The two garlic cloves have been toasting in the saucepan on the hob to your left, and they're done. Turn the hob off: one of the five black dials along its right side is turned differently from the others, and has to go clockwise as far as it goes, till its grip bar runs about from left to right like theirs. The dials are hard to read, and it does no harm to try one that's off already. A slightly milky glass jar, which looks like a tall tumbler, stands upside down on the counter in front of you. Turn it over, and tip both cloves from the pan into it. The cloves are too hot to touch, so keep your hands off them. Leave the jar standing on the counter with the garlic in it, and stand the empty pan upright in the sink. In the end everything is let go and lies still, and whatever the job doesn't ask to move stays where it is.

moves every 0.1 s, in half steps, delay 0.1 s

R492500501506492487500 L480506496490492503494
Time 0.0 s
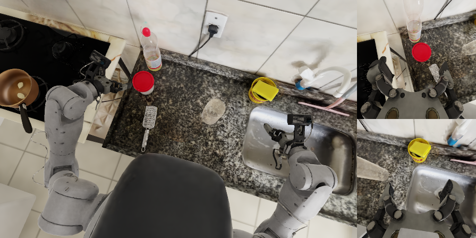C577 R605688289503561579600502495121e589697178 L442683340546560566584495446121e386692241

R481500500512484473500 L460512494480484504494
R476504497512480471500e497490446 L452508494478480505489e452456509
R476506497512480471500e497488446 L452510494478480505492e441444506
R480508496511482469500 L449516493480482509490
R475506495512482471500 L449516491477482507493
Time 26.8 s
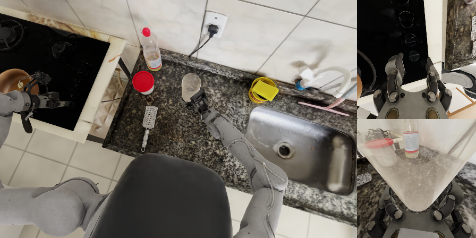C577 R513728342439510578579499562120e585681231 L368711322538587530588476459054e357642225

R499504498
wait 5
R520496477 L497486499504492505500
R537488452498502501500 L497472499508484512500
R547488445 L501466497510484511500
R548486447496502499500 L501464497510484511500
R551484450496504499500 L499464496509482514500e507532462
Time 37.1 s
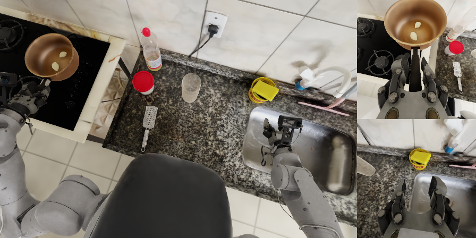C577 R600689293512547588599501487061e612641163 L381662320510553584599499488027e372675203

L549476507503514501490e492502528
L549478509503516503490e493502530
L563474511505520503490
L575472511505524503490
L547480508504514501490
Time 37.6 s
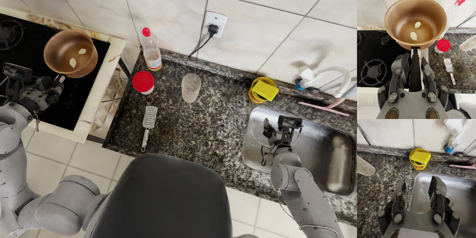C577 R600689293512547588599501487061e612641163 L396658321524553581596501471027e369674210

L547484510508514504490
L564486515509518508490
L576484515510520511490
L573490518513518513490e492494534
L572496521515518514490e494496533
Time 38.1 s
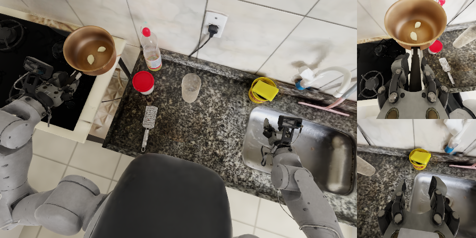C577 R600689293512547588599501487061e612641163 L411656324532552579590508458027e366670216

L571496519515520514490
L573500518514518517490
L574502520514518518490
L573502516514518517490
L569504518514518517490
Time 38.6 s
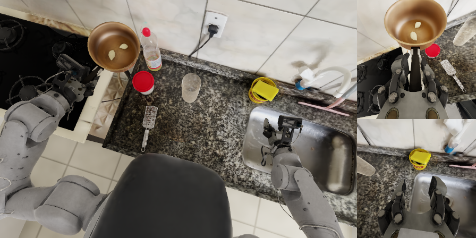C577 R600689293512547588599501487061e612641163 L429657330537548579580526447027e363665224

L571504519516518516490
L571504519514516517490
L571504517514516517490
L573504518516518518490e496438558
L565504519516516516490
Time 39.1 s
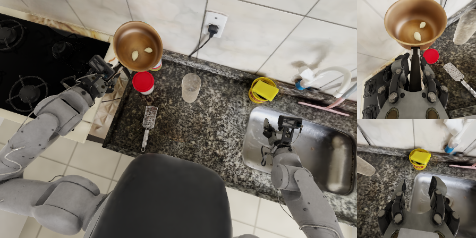C577 R600689293512547588599501487061e612641163 L446660334541545579567544440027e360651236

L567504518516516518490
L569506520519516519490
L557506513518514515490
L556510511520512517490
L563512513525512519490
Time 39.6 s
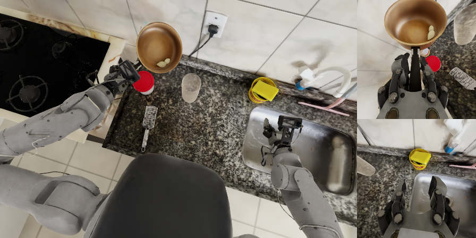C577 R600689293512547588599501487061e612641163 L462663339544540580551562441027e363632251

L548512506518512515490
L547514504519510515490
L554510510526510517490
L547512502518512515490
L536510501517508513490
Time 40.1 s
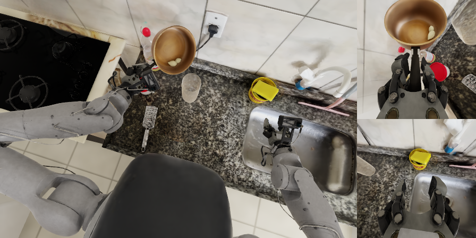C577 R600689293512547588599501487061e612641163 L474667340546532583535579450027e375616266

L537502503523506513490
L537506497521506512490
L530504495521504512490
L523502493521504514490
L520502491519504513490e531500524
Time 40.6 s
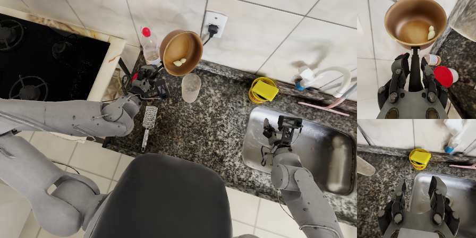C577 R600689293512547588599501487061e612641163 L481669340545523586523590464027e387609275

L515500495513504506490e514514517
L515496493512504505490
L512492492517502507490
L513496489518502509490e519514519
L515500487516502510490e510526518
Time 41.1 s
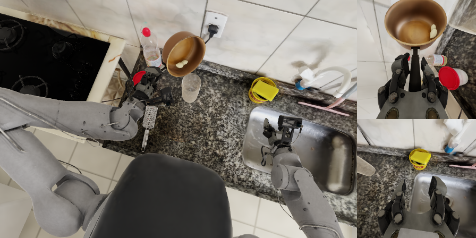C577 R600689293512547588599501487061e612641163 L483670339544515588514596477027e394609280

L510498491509502503490
L509496495
L508492498
L506492498
L506492498
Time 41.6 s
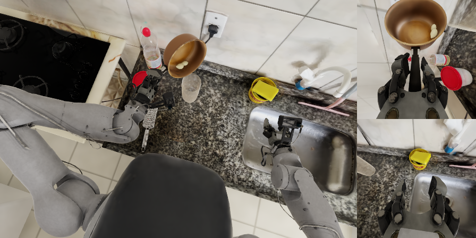C577 R600689293512547588599501487061e612641163 L484671337544512589511598481027e395612282

L506492498
L506492498
L506494498
L504496499
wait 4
L502500493508500504490
L502500487515500508490
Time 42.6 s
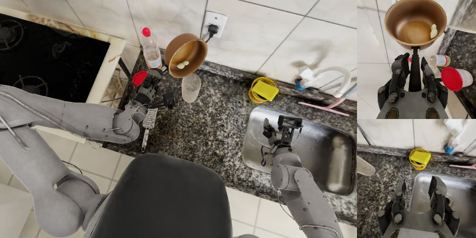C577 R600689293512547588599501487061e612641163 L485669337545510589511598484027e395612282

L503510484514500510490e509526516
L504510486512498511490e498538513
L500508487513498508490
L502504487513500508490
L505508488512500511490
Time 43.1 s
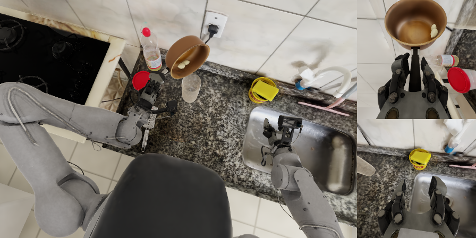C577 R600689293512547588599501487061e612641163 L487669333545500590504600498027e399617285

L505506490514498512490e499538511
L505504490514498512490e490548509
L500504494513496508490
L502502493514498510490
L505504490514500510490e493540504
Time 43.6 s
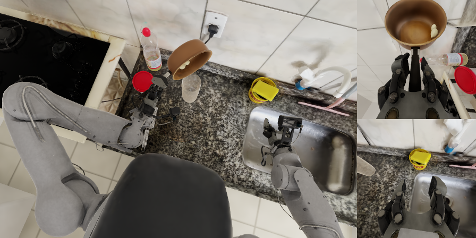C577 R600689293512547588599501487061e612641163 L489668330545492589494599512027e400624288

L503504491514498510490e479558499
L499508492513496508490
L497506497508496506490
L496506499506496504490
L499502496511498507490
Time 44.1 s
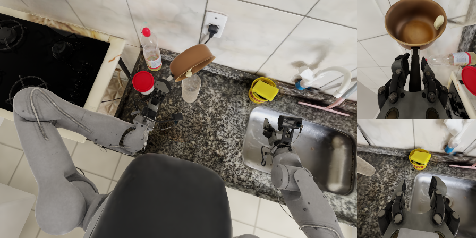C577 R600689293512547588599501487061e612641163 L491668327546485588487596523027e398634288

L499504496508498506490
L497506497509496508490
L499502496511496509490
L497504497508498506490
L496504501
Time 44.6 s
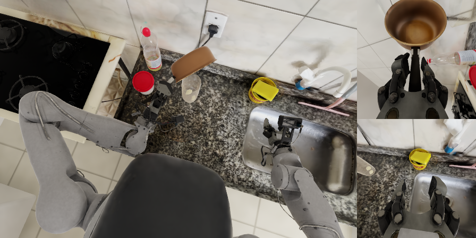C577 R600689293512547588599501487061e612641163 L492668325547480586482593532027e397640287

L495504504
L495504504
L494504502
L494504502
L496502501
hold
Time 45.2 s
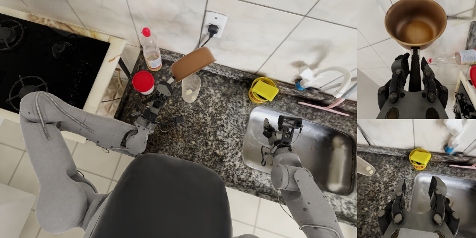C577 R600689293512547588599501487061e612641163 L492668325547480586481593533027e396640287

hold
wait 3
L494492514485500492490
L488484529471498482490
L486474530469498476490e477450488
L489476525470502478490e479444486
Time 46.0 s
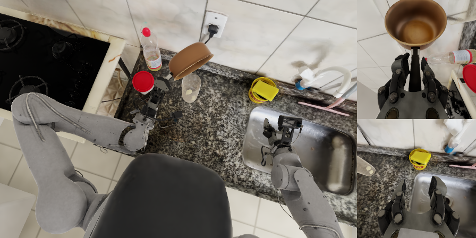C577 R600689293512547588599501487061e612641163 L489668329544489589488598518027e393638285

L490478522470502480490
L486480521470500478490
L488482521470502478490
L488482521469502476490e467468471
L488480521469500476490e470472472
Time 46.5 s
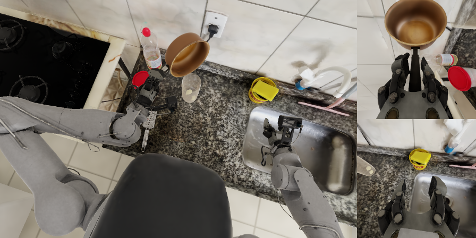C577 R600689293512547588599501487061e612641163 L486666336544508589506599488027e385630279

L490478520470500478490
L488480521470500478490
L487480523472500478490
L490480516471500476490
L495482510469500476490
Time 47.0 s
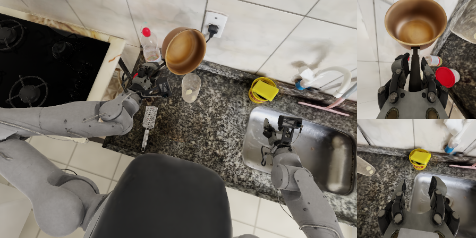C577 R600689293512547588599501487061e612641163 L482664340547527584525588459027e377627272

L501482497469500476490
L505482490471498476490
L512484479472500478490
L515486474470502478490e494484489
L517486474469500476490e494480489
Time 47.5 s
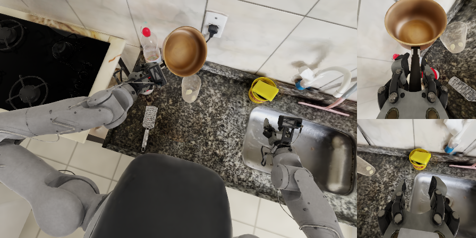C577 R600689293512547588599501487061e612641163 L483663337553541574540564435027e373627268

L515484474472500478490
L513488475472500478490
L515486474469500476490
L515488474469500476490
L515488474469500476490
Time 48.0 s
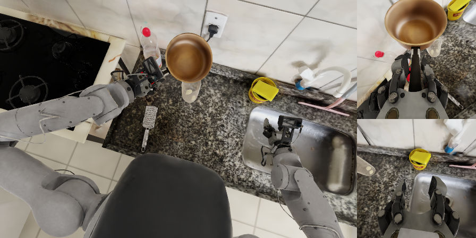C577 R600689293512547588599501487061e612641163 L487661329562550560550534420027e372625266

L519492473470498478490e501484496
L526492475472498480490e504480501
L543496476481496485490
L559502475486494488490
L570510471491498492490
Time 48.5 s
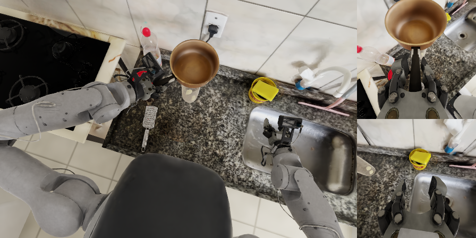C577 R600689293512547588599501487061e612641163 L494661323569553550557504418027e374622267

L574514474496498495490
L572514477499496496490e566462548
L571514479499496498490e574460546
L570512482501496502490
L572512483500496500490
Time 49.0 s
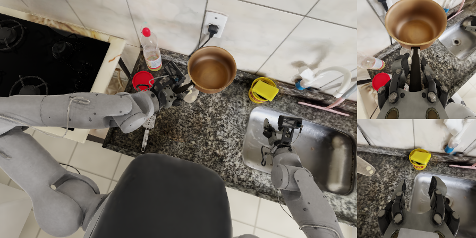C577 R600689293512547588599501487061e612641163 L511664317568553551561500420027e390614279

L553508487
L551512488502496499490e562482524
L560516489502492499490e582480526
L569520480502496499490
L558536485502494499490
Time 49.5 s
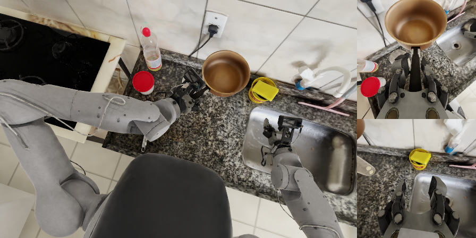C577 R600689293512547588599501487061e612641163 L526668314565553555564500424027e408611287

L554548485499494498490e580512520
L541548485e567504512
L523552495503496501490
L515564500503492501490
L512576492498494501490
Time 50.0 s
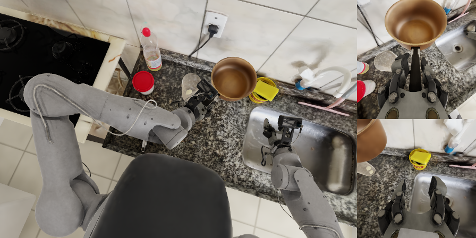C577 R600689293512547588599501487061e612641163 L536680312562552559568500427027e424616292

L510574491500496500490e542530507
L505574496500494500490e544524505
L505574496
L503550497500498500490
L503552495500496500490
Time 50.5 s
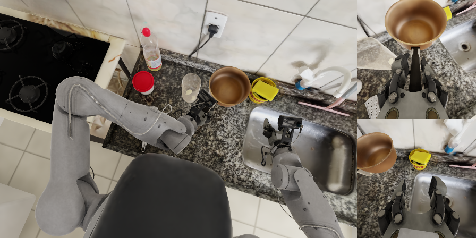C577 R600688293512547588599501487061e612641163 L537698310560553561571499430027e433626294

L506560498502494499490e540528500
L504572494e546526498
L503548497503498501490
L502540499
L503540497502496499490e532512494
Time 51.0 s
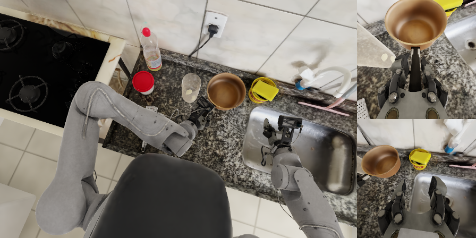C577 R600688293512547588599501487061e612641163 L538712309557553563574500433027e440633294

L503536497e537502492
L504526499
L501518504
L500516500502498499490
L504512499e533484491
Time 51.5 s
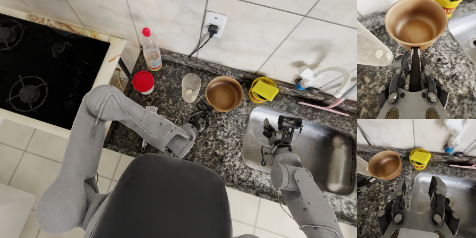C577 R600688293512547588599501487061e612641163 L538719309556553564575500434027e446636293

L504512499e541474489
L503504503
L502508506
L501510502e529488491
L502506499e526484489
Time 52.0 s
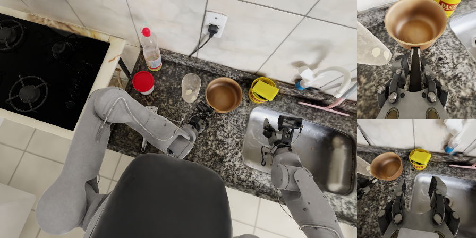C577 R600688293512547588599501487061e612641163 L538723309556553564576499435027e451634292

L501496504
L502494506
L501496504
L501496504
L501496504
hold
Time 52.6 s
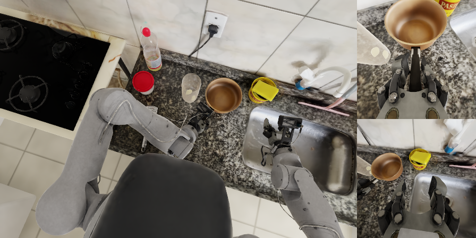C577 R600688293512547588599501487061e612641163 L539723309556553564576500435027e453632291

hold
L500504500500498500490
L500510500
L501512497e528488489
L499512498e535482485
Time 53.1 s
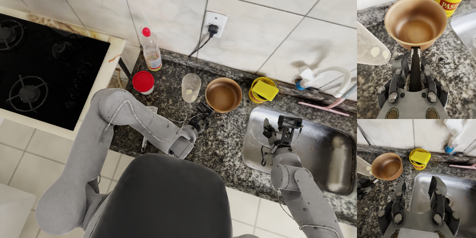C577 R600688293512547588599501487061e612641163 L539725309555552565576499435027e454633291

L501508502
L499510504
L500512500e525494488
L501514497e531492484
L500500500500500500490
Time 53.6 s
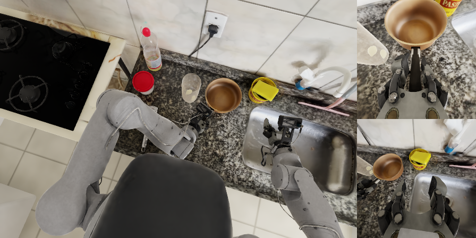C577 R600688293512547588599501487061e612641163 L539726309556551565576499435027e460630288

L500500500
hold
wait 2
L499502498500500500534
L499502498500500500534
L499504498501500502528
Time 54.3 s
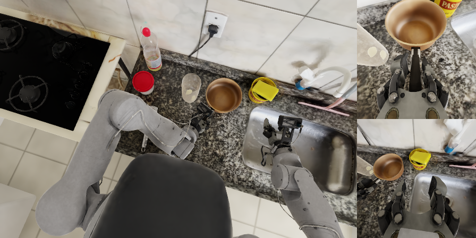C577 R600688293512547588599501487061e612641163 L540726309556551565576499435041e462629287

L497504497501500502509
L497504497
L497504499
hold
hold
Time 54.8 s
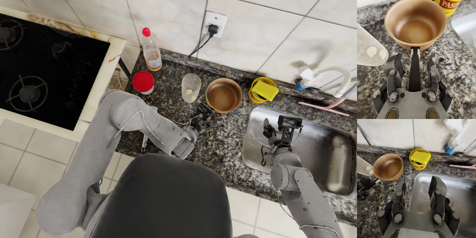C577 R600688293512547588599501487061e612641163 L540726309556551566576499435059e462629287

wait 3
Re501486502
Re502468506
R501508496e502452512
R501512496e500434521
R497506499e499420530
R494502502e496404539
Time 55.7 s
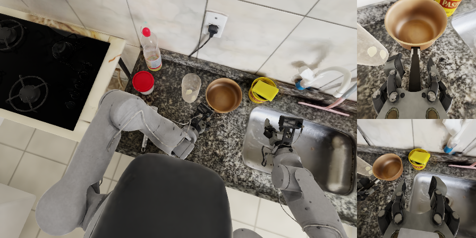C577 R601688292512547588599500486061e612634164 L540727309556551566576500435059e462629287

R491502505e493394551
R485502507e490388560
R482504510e484390568
R478506511497494499500e482400573
R478508509497494499500e478416568
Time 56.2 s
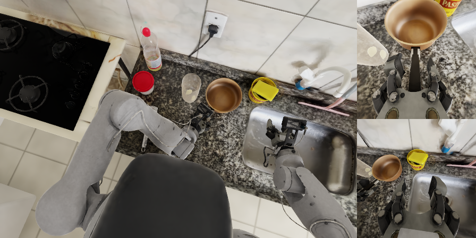C577 R603688292513546588599501484061e610617170 L540727309556551566576500435059e462629287

R480506511e478434562
R478504511e482450554
R475504514
R473504515
R471504516
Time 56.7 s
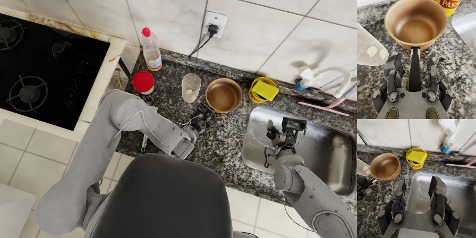C577 R603688291514547587599499485061e606604179 L540727309556551566576500435059e462629287

R480502511
R487500506
R493500504
R495500504
hold
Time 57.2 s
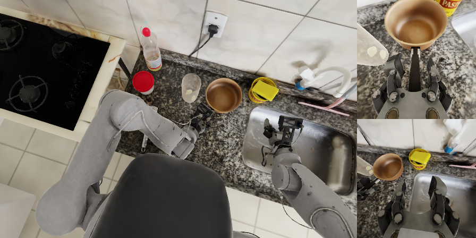C577 R600689293512547588599501487061e606604181 L540727309556551566576500435059e462629287

hold
hold
L496470495
L491442490
L493424492
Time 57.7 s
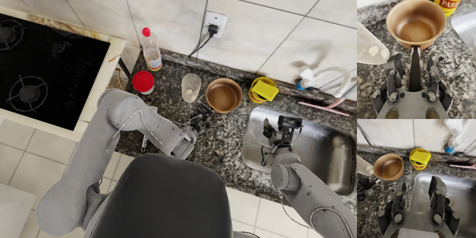C577 R600689293511547588599501487061e606604181 L539724308555552565576500435059e461626287

L484424495498504501500
L476426497e463420491
L477434501499504498500
L467446502500508500500
L454448507498510501500
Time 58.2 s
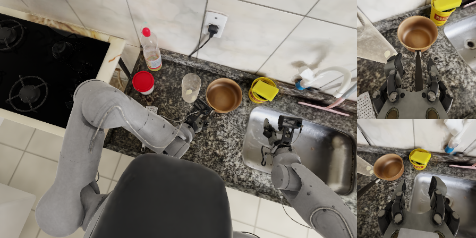C577 R600689293511547588599501487061e606604181 L533707306557553563574500433059e452610286

L453454511499508503500
L450458514501510502500
L442462517498512501500
L435466521499510503500
R472506505498510501500 L437466520499510503500
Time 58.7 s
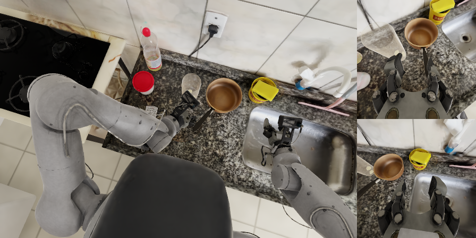C577 R600689293511547588599501487061e606605182 L521697309563555555566499425059e438596282

R443512512498518501500 L437468518499510503500
R414518513497514503500 L435466521501510502500e423466470
R441518506497508503500 L458478514501506502500e445482480
R442518508497510505500 L459480517498502501500
R438520510497518503500 L448478515498506501500
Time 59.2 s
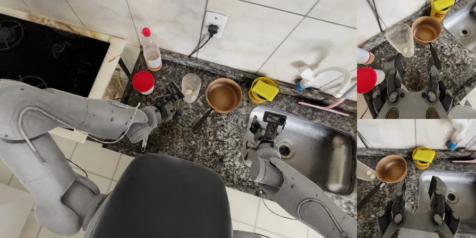C577 R589690296524548585596500473061e610612191 L507691312566557549560500420059e422587275

R418524512497514503500e494534605 L437472525501504502500
R441522506496508501500e485508583 L459480515
R439518507496506499500 L458482520e457494478
R436518510496516501500 L447484519498498501500e447496473
R421522515497516503500e448518620 L438482529
